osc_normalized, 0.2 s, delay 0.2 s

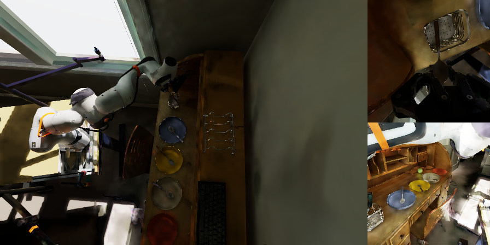R 684 279 147, -15 5 -99, -62 -78 5, 34. Camera 739 -320 1270, 3 28 -96, 99 -13 0

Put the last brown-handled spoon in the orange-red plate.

[-0.057, 0.017, 0.233, 0.000, 0.000, 0.000, 0.99]
